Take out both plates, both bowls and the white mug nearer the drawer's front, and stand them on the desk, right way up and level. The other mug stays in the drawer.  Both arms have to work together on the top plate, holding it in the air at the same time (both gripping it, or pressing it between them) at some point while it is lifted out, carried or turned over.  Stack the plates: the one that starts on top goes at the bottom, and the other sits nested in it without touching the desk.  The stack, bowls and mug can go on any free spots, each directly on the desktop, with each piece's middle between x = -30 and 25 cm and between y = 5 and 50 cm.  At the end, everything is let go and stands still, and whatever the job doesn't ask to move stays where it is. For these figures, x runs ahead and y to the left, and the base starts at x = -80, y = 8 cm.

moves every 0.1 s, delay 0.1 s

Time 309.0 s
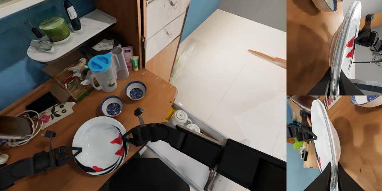C559 R475639279409540492534585542010e588600252 L434641268585539535546413484012e374559221

R496529504483499494491 L495520499484500497490
R500523505489500495491 L498515500491500498490
R501521504493500496491 L500513501494500499490
R501520503492499497491 L499511501493500499490
R501520504493499497491 L499511501494500499490
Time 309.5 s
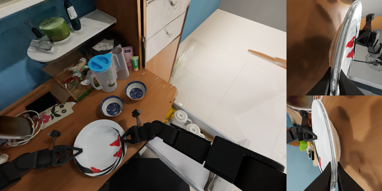C559 R472647279411541483537590522010e581602253 L431649267587542526543410504012e376563225

R502517505494500497491 L500508501496500499490
R503515504496500497491 L501508501
R503515504498499498491 L501508501499500499490
R503515504 L501508502
R503515504498499498491 L501508501499500499490
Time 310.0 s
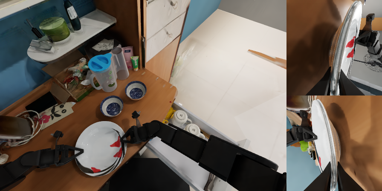C559 R472652279411541480539591516010e578603254 L431653267587543524542410510012e378566227

R503513504 L501505501
R504512503 L502503501
R504511502499500497491 L502503500e503504496
R504511502499500497491 L503503500e503504495
R504511501 L503503498
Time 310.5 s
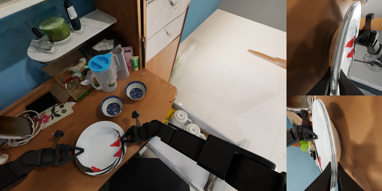C559 R472653280411541480538591515009e577603254 L431654269588542523541409510012e379567227

R504511500 L503503496
R504511500 L503503496
R504511500 L503503496
R504511500499499497491 L503503496
R505510500499499498514 L502503496499499500514
R505510500499499498514 L502502496499499500512
R511508501499499497512 L498500494499500499509
R517505503499499497500 L492497491
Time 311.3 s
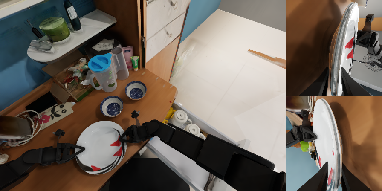C559 R471653280411541480538591515021e577603254 L431654269588542523541409509022e379568226

R528501505 L481495491
R534495507 L471492490
R544494510503500495500 L465489490500499503500e490483489
R545494508505499492500 L461486492501499504500e489480488
R532497504504499494500 L471490495501499504500
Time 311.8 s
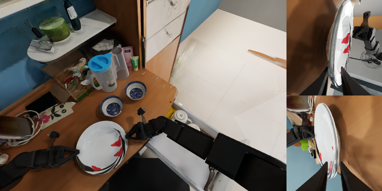C559 R482648282413544479542590516022e585600254 L425649265589538523538408508022e378565224

R534499506505498492500 L477488497503500504500
R541501505506498487500 L482483496506502502500
R543500507506498488500 L483484493505503502500
R543499505507497489500 L486482495506503502500
R544499506508498487500 L488478496508503501500
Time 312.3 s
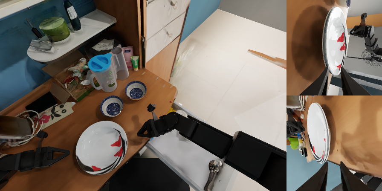C559 R494646284420557481552582524022e596596254 L420643265590537525539408499022e375561222

R543498505506498488500 L488480496507503501500
R544499505507497487500 L490489496502502502500
R544498506508497486500 L492495497
R542498504506498487500 L493497497e498495496
R543500503506498487500 L493498497e498496496
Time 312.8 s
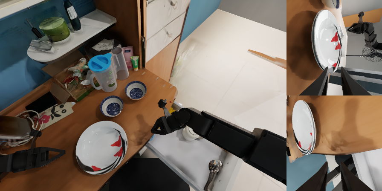C559 R510644288433573487566567534022e606589254 L419638265591535525538408490022e374558221

R545500503507497486500 L494498498
R543501502506497487500 L496498497
R543504503506498488500 L496499497
R546508502506498487500 L496499497
R547510501504498486500 L497499499
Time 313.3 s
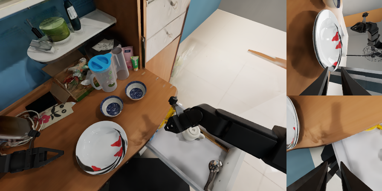C559 R525642290447585495575550544022e615582254 L418637264590536525539408490022e373557220

R547514501504498486500
R545515502505498488500
R549518501504499487500
R552521501504499486500
R552524499503499486500
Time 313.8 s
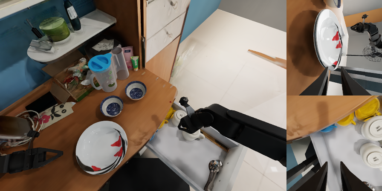C559 R541646293462592503580531551022e622576252 L417637264590536524539408491022e373556220

R555526499503500485500
R543520496500501489500
R541523493499500490500
R543526494501499489500
R549529494501501487500
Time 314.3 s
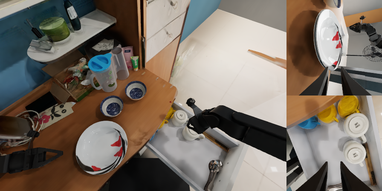C559 R554652296473596511582517555022e625573251 L417637264590536525539408491022e373556220

R542523492499501489500
R533522491498500492500
R528523493499500493500
R528524492498501492500
R524522491497501493500
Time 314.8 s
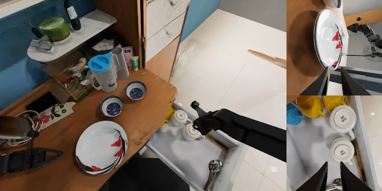C559 R563659298482597515583507555022e625573250 L417637264590536525539408491022e373556220

R521519491498500495500
R517518492498500495500
R517518490497500495500
R516518490497500496500
R518518491498500495500
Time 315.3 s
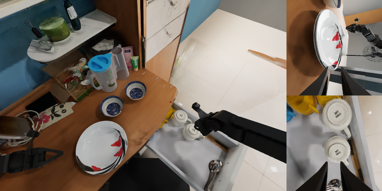C559 R566663298484598516584505555022e625574250 L417637264590536525539408490022e373556220

R517515490498500495500
R514512489497500496500
R513510489497500496500
R513510490497500496500
R513510490497500497500
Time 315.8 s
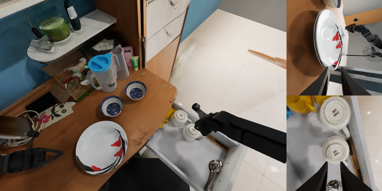C559 R567664298485598516584504555022e624574250 L417637264590536525539408490022e373556220

R514509490497500497500
R512507491498500497500
R509503496
R505501498
R504501500
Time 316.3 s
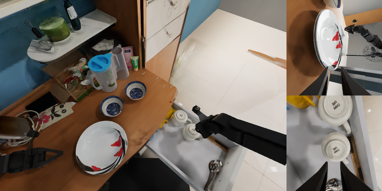C559 R568667296487598514584503555022e624575250 L417637264590536525539408491022e373556220

R502500500
R502500500
hold
hold
R500506501500506500540 L500500500500500500514
R499513501499512499540 L500500500500500500514
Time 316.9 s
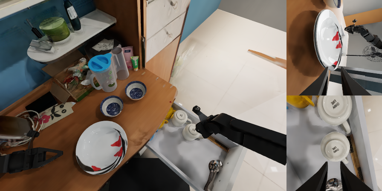C559 R569667296488598514584502554029e623575249 L417637264590536525539408491025e373556220

R497518500498514500540 L500500500500500500508
R487516503499514502540
R489516504499512502532
R492518503499510502516
R495520504500507501500
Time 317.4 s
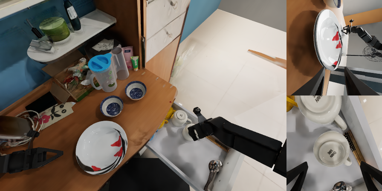C559 R570675296494599515593501535097e619582248 L417637264590536525539408491035e373556220

R494518503499504501500
R494515502499503501500
R493508504
R493506503
R493506504
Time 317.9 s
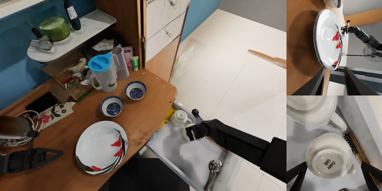C559 R570683297495599515595500531098e614586248 L417637264590536525539408490035e373556220

R493506505
R493506505
R493506506
R493506507
R493503507
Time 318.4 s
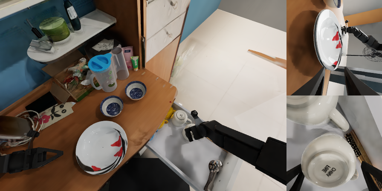C559 R570687296495599514595500531098e612587248 L417637264590536525539408491035e373556220

R493499506
R492497506
R492497506
R492497507
R492497507
R493497506
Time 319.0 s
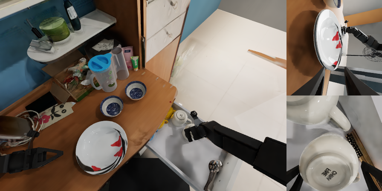C559 R569688296495599514595501530098e611588249 L417637264590536525539408491035e373556220

R496497505
R498497505
R499498503
R499499502
hold
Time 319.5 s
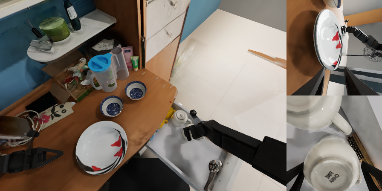C559 R568687298494599514595501530098e611588249 L417637264590536525539408491035e373556220

hold
hold
hold
hold
R498499502500500501460 L515496502502501499505
R496499503501499503460 L529492503503501499505
